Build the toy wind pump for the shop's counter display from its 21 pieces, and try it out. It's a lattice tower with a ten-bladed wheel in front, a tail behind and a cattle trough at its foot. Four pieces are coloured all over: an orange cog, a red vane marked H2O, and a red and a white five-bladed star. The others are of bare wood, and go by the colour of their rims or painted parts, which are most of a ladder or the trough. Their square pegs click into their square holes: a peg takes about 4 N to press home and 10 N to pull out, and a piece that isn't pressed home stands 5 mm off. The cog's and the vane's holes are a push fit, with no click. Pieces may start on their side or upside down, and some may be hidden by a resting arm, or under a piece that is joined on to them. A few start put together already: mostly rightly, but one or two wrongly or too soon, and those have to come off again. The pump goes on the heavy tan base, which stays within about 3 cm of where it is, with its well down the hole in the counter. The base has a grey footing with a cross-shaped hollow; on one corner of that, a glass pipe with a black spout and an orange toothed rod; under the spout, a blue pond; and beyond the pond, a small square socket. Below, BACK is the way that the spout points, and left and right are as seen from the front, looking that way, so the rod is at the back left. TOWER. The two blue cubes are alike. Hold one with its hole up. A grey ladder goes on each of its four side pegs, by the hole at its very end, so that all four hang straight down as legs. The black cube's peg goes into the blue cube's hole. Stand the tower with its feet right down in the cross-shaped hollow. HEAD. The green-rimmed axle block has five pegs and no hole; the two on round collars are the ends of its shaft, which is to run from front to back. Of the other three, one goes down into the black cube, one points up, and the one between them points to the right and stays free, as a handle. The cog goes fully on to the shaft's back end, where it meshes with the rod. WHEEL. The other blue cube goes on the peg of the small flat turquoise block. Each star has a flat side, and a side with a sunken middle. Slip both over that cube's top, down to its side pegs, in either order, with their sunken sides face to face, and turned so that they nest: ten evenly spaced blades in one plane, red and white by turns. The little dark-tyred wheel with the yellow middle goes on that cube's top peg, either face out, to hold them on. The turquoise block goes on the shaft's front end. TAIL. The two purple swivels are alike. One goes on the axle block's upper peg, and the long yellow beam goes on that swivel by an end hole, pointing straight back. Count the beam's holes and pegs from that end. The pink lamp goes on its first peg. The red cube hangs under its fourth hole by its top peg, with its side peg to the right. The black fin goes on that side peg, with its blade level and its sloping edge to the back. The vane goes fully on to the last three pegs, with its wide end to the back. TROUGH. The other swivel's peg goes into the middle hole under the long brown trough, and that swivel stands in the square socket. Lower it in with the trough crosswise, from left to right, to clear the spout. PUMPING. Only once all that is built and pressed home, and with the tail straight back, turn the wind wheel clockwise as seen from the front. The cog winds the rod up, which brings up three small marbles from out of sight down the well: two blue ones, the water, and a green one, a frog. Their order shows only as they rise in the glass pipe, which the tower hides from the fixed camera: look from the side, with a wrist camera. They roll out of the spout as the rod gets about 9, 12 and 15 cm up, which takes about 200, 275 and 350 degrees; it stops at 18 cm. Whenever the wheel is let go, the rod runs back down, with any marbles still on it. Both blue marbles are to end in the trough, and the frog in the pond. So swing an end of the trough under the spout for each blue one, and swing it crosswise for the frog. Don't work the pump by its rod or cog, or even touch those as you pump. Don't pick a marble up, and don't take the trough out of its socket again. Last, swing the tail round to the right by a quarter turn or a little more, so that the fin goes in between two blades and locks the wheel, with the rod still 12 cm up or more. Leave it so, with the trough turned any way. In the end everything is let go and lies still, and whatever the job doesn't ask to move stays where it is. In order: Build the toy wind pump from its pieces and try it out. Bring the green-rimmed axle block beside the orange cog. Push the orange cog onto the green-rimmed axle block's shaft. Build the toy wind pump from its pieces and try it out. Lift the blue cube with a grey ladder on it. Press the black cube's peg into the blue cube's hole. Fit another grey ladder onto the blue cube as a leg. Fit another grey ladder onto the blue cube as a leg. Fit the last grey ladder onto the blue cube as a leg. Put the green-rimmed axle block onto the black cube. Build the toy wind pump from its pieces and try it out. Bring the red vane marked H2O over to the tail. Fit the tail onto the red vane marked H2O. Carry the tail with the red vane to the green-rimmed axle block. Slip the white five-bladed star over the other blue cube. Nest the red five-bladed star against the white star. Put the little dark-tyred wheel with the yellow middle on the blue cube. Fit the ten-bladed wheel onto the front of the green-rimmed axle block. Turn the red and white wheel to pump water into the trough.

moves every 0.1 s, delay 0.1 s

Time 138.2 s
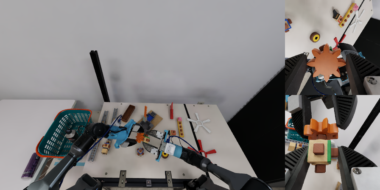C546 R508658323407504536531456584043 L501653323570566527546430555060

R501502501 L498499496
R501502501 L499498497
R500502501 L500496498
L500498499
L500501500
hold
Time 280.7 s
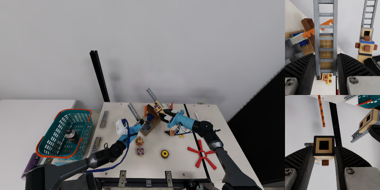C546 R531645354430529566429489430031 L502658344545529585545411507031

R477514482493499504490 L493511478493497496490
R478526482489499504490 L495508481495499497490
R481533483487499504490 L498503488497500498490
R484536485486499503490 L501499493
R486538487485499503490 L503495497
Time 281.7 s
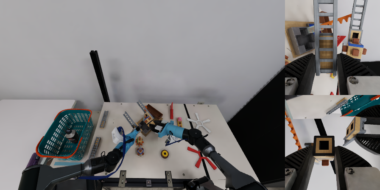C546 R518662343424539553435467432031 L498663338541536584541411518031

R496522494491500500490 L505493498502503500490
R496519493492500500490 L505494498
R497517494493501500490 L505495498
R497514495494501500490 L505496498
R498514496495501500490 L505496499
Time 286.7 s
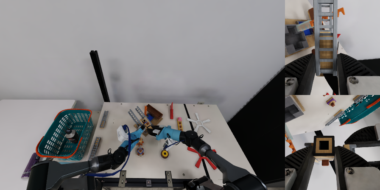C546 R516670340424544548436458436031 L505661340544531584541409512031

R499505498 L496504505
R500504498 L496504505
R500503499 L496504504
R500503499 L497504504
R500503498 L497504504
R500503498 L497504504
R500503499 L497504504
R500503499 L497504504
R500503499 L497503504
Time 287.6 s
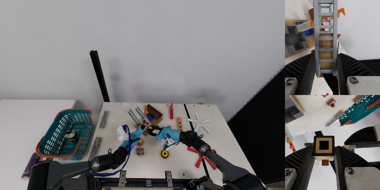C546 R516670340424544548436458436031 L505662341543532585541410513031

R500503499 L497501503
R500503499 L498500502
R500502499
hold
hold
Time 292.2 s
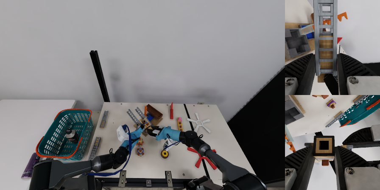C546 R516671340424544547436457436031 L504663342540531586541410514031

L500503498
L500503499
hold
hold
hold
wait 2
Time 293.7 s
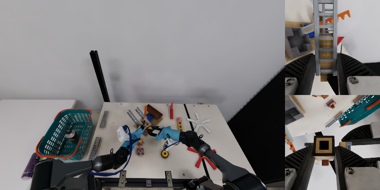C546 R516671340424545547436458436031 L504664342540533586543411514031

L503500503
L503500503
L503500503
L503500503
R499499498 L503500503
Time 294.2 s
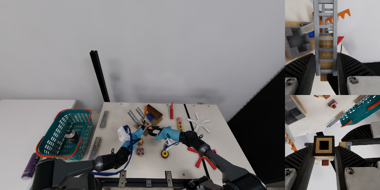C546 R516672341425545548435458437031 L505665342540532586543411514031

R499499498 L504501503
R498498498 L504501503
R498498497 L503500503
R497497497 L502500503
R497497497 L502499502
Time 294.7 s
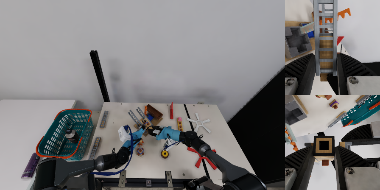C546 R517672341425545549434458438031 L506665343540532586543411513031

R497497497 L502499502
R497497497 L502499502
R497497497 L502499502
R497497497 L502499502
R497497497 L502499502
R497497497 L502500501
R496497496 L502500500
R498498499 L502500499
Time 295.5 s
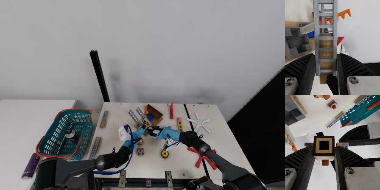C546 R516672340424545547435457437031 L506665343540532586542411514031

R499498500 L502499500
R499498500
R499498500 L502499499
R499498500
R499498499 L502499499
R499498499
R499499500
R499499500
R499498499
R499498500
R499498500
R499499499
R499499499
R499498500
L500501501499500500490
L500502501
R497497497 L502503501498501500490
R494495494501497501490 L502504500
R492493491501496502490 L503505500498502501490
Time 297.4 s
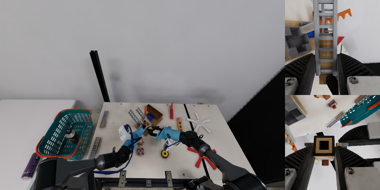C546 R516672340425545548435457437031 L506666344540533585542410515031

R490491488501494503490 L503506500
R488490485501493504490 L504507500
R486488483501492504490 L504507499
R484486480501491505490 L504508499498502501490
R482485478500490506490 L504508498498502501490
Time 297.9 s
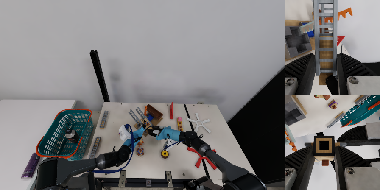C546 R516672340425545548435458437031 L507666344540534585542411515031

R483485478500490506490 L504508498498502501490
R483485479500490506490 L503507499
R483485479501490506490 L503507499
R483485478501490506490 L503507498
R488489485500493504490 L502505499
R492493491500496502490 L500503499500501501490
R493494492500497502490 L500503499
R496496495501498501490 L500502500500500500490
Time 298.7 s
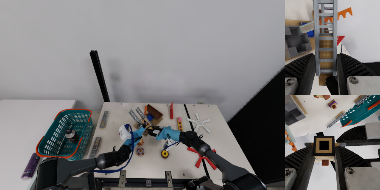C546 R516672340425545548435457437031 L507666344541534585542411516031

R498498498501499500490 L500501499
R500499500501500500490 L500501499
R502500502501501499490 L499500499
R503502504501502499490 L499499499
R503502504 L499499499501500500490
R505503506500503498490 L499499499
R507504508500505498490 L498498500
R507505508500505498490 L497498501
R507504508500504498490 L497498500
R507504508500504498490 L497498500
R507504508500504498490 L497498500
R507504508500504498490 L497498501
R506504508500504498490 L497498500
R506504507500504498490 L497498500
R506504507500504498490 L497498500
R507504508500504498490 L497498500
R507504508500504498490 L498498500
R507504508500504498490 L498498500
R506504508500504498490 L497498500
R506504507500504498490 L497498500
R506504507500504498490 L497498500
R506504507500504498490 L497498500
R506504507500504498490 L497498501
R506504508500504498490 L497498501
R507504508500504498490 L497498500
R506504507500504498490 L498498500
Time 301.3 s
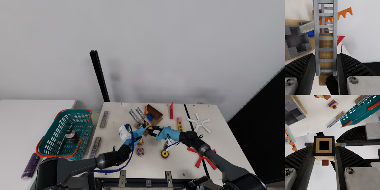C546 R516672340425545548435458437031 L507666345541534585542411516031

R506504507501504498490 L498498500
R506504507501504498490 L497498500
R506504507501503498490 L498498500
R506504506500503498490 L498498500
R505504506500503498490 L497498500
R506504507500504498490 L497498500
R506504507500504498490 L497498500
R506504507500504498490 L497498500501499500518
R506504506500503498490 L497498500501499500518
R506504506501503498490 L497498500501499500514
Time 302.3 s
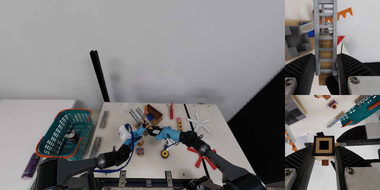C546 R517672341426546549433459438031 L507666345541534585542411516046

R503502504 L497498500
R503502503 L497498500
R503502503 L497498500
R503502503 L498498500
R503502503 L495495493
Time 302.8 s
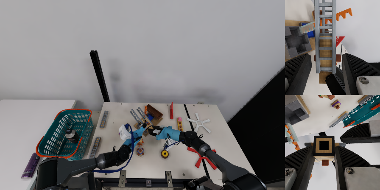C546 R517672341426546550433460438031 L506666345540533585542411515047

R503502503 L492492485
R503502503 L488488480501500499500
R503502503 L485487478501500498500
R503502503 L485477488504503494500
R502502503 L486467499507506490500
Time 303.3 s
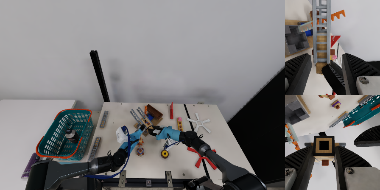C546 R517673342427546550433460438031 L503659338542529586538408513047

R502502502 L487468506509510493500
R501501501 L488474508509513496500
L488496506505514506500
L488516503501515514500
L486533501497513520500
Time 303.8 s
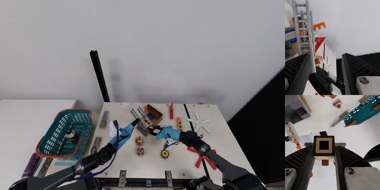C546 R518673342427546551432460438031 L496650343555519582536407498047

L485543500494512522500
L489534498494508515500
L488535497493508515500
L485540499491507517500
L487536499492506514500
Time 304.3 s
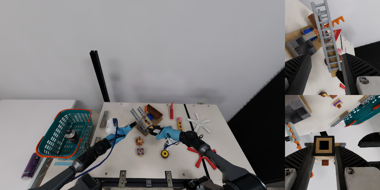C546 R518673342427546551432460439031 L490662344557537574556417498047

L485537498490507515500
L481538498489507516500
L484531497490506514500
L481530497490506514500
L477531497489506514500
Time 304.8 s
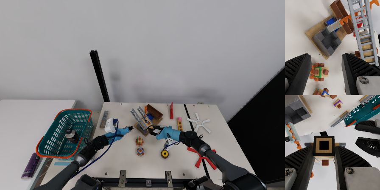C546 R518673342427546551432460439031 L484675344552556564573431501047

L480526497490505512500
L477526495489506513500
L472527495487506514500
L476523495489505511500
L473523493488506512500
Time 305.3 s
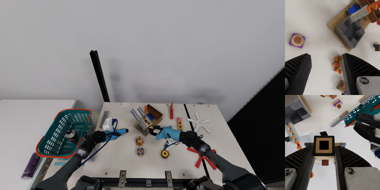C546 R518673342427546551432460439031 L474685343544573552584446504047

L468523492487506512500
L471519493488505511500
L468518491488505511500
L464517490487505512500
L466516490487505511500
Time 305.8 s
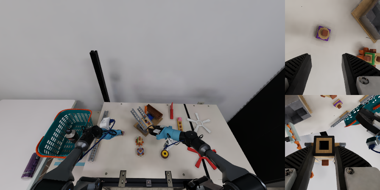C546 R518673342427546551432460439031 L461692342534586538592462504047

L464513489486505511500
L461512489486505511500
L461510489487504511500
L459508488487504511500
L460506487487503510500
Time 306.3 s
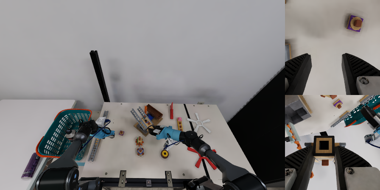C546 R518673342427546551432460439031 L446696340520595523598479503047

L463505488487502509500
L470504489489502507500
L475503490490501505500
L480502491492501504500
L483502491493500503500
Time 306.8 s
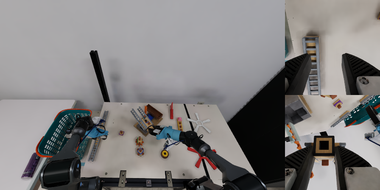C546 R518673342427546551432460439031 L434697339509599513600490502047

L486501492494500503500
L488501492494500502500
L490501493495500502500
L490502493495500502500
L491502494495500501500
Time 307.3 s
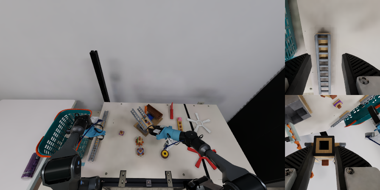C546 R518673342427546551432460439031 L429697338505599509600495501047

L493502494495499501500
L494501494496499500500
L496501495496499500500
L498501495497499500500
L499502495497499499500
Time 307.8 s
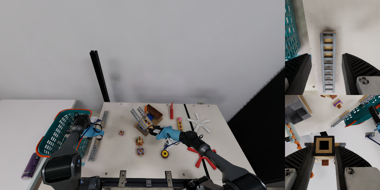C546 R518673342427546551432460439031 L427697338503600508600497501047

L499502495497499499500
L500502495497500499500
L500502495497499499500
L500502495497499499500
L500502495497499499500
L500502495497499499500
L500502495497499499500
L499502496
L499501498
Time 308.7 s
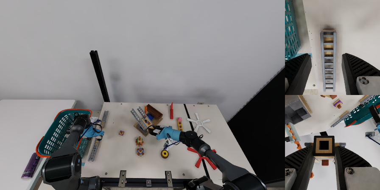C546 R518673342427546551432460439031 L427698337504600505600496501047

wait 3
L501508499
L502515498
L502515498499501500500
L502516499
L502515500
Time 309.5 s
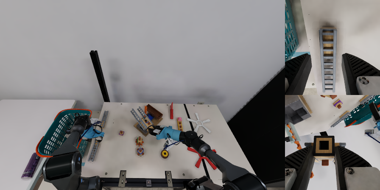C546 R518673342427546551432460439031 L427701336504600503600496502047

L502516500
L502514499
L502513499
L502512500
L502512500
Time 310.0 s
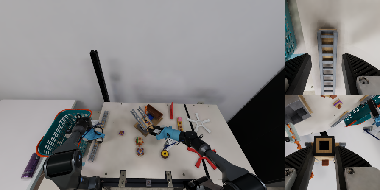C546 R518673342427546551432460439031 L427706335504600503600496502047

L502511500
L502508500
L502506500
L502505499
L502504499
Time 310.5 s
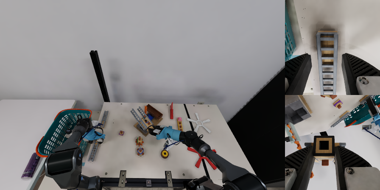C546 R518673342427546551432460439031 L427707336504600503600496502047

L502504499
L502504499
L502504499
L502504499
L502503499
L502503499
L502503500
L502502500
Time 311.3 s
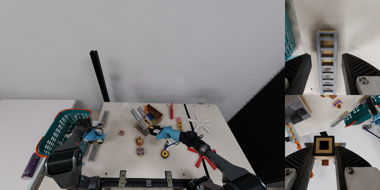C546 R518673342427546551432460439031 L427708336504600503600496501047

L502502500
L502502500
L502502500
L502502499
L501502499
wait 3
L500500500500500500460
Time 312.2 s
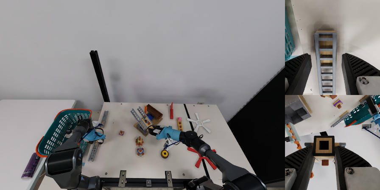C546 R518673342427546551432460439031 L428708335504600503600496501047

L500500500500500500460
L500500500500500500468
L500500500500500500471
L500500500500500500471
L500500500500500500471
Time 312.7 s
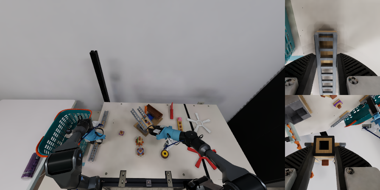C546 R518673342427546551432460439031 L428708335504600503600496501031

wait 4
R498488501505498501490 L500491500
R497475502511497502490 L500482500
R501460505518496501490 L502472502501502500490
R505446508524496501490 L504464505502503501490
R516449512523499499490 L510467511504508502490
R525459515520502497490 L515473515505513503490
R526470514516503496490 L515479515505513503490
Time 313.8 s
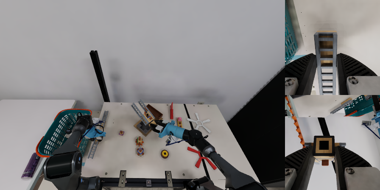C546 R523660347428535560432477431031 L431700338503600505600497494031

R528484515510505495490 L516481516505514503490
R531494516505507495490 L518481517506514503490
R533499517502508495490 L519481517506515503490
R535499518501506493490 L523479518507517503490
R536497519500504491490 L526478519508518503490
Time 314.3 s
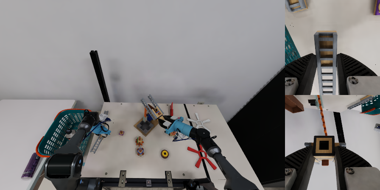C546 R537659354438537569423486438031 L440695344502599511596501473031

R528497516500502491490 L523480516507515503490
R530504506501500488490 L524479514507515503490
R534509498502498484490 L527478514507516503490
R531509495502497485490 L525480512506515502490
R528511488504494483490 L528478512507516502490
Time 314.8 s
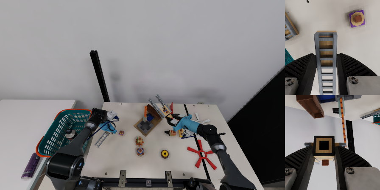C546 R551662356446548570420498440031 L452689349503598518587507452031

R526513483505492481490 L531477511508517502490
R521511483505493484490 L527480509507515502490
R515514481504491484490 L529479508507515502490
R511516480503488484490 L532476508508516501490
R508514482503489486490 L529478507507514501490
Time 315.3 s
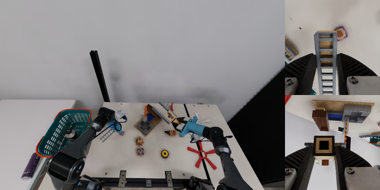C546 R559669350451557566428516432031 L464684351506597525574513434031

R503513484503487487490 L531478505507515501490
R500512485503486488490 L534477504508516501490
R499509487502487489490 L531478503508514501490
R496509490501486489490 L533477501508515501490
R493508494501484489490 L535476500508515500490
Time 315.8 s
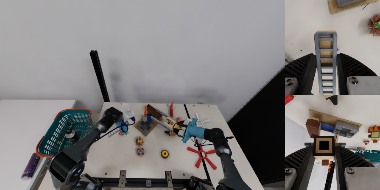C546 R560674345450564558444527422031 L478678350511594531558520421031

R491505497502484490490 L533476500508515500490
R488503500502483491490 L534476498508515500490
R484503503502482491490 L536476496508515500490
R485502504502484492490 L531478496507513499490
R479501508502482491490 L524482496506510499490
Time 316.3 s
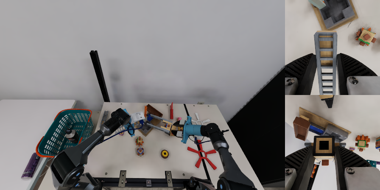C546 R555676345446569547466533412031 L492671347519591536539527412031

R472500511502479490490 L517485498505508500490
R464500514503479491490 L511488500504505500490
R461500514503480492490 L506490502503502499490
R466500513502484493490 L502493503
R465499512503486494490 L501493503
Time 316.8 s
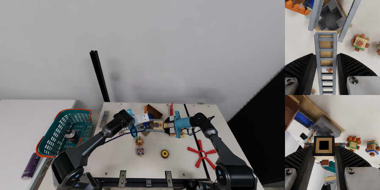C546 R541677350442575532496536407031 L496669345521590537533529410031

R463500511503487495490 L501493503
R459500511503487495490 L501493503
R472499510503491496490 L501493503
R473498509504493497490 L501493503
R473498507504493497490 L501495502
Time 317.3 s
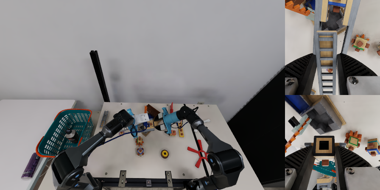C546 R528678353442578523512536408031 L496668346521590538533530411031

R472499507504493498490 L500496501
R475498507504494498490 L500498501
R479498508504496499490 L500498500
R486497507504497499490
R489497506504498499490
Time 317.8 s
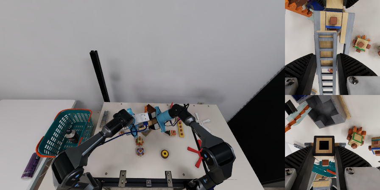C546 R518679355442579519521537410031 L497667346522590539533530411031

R490496506504498499490
R490496506504498499490
R490496506504498500490
R490497505503499500490
R490497505503499500490
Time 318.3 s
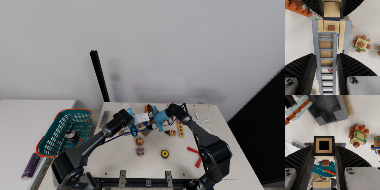C546 R514679355442580518524538411031 L496667346522590539533530411031

R492496506503499500490
R495495506504499500490
R497495506504500500490
R498496505504500500490
R498496505503500500490
